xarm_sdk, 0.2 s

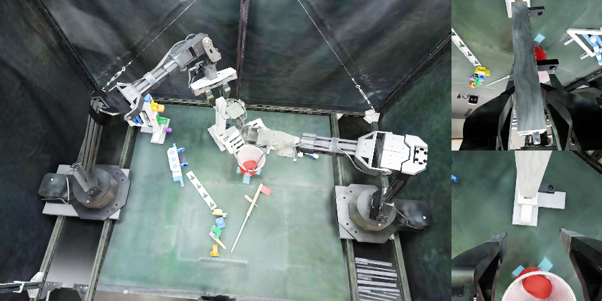R 215 8 140, 42 38 -82, 68 -73 1, 60. L 274 60 227, -41 -27 -87, 56 -83 0, 25. Camera -229 14 984, 42 2 -91, 8 -100 1
right.set_servo_cartesian([214.7, 7.9, 140.4, 179.5, -35.0, 43.0])
right.set_gripper_position(844)
left.set_servo_cartesian([274.5, 60.1, 226.9, -179.9, 29.4, 34.0])
left.set_gripper_position(351)

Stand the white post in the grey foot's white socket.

right.set_servo_cartesian([214.7, 7.9, 140.4, 179.5, -34.9, 43.0])
left.set_servo_cartesian([278.6, 63.4, 224.5, -180.2, 30.0, 35.3])
left.set_gripper_position(0)
